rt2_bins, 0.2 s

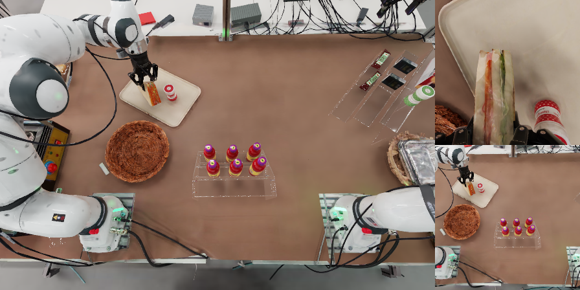R 577 -138 114, -35 1 -94, 64 -73 -25, 45. Camera 2 -492 932, 32 2 -95, 1 -100 -2

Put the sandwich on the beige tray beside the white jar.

0 134 128 124 128 128 128 241
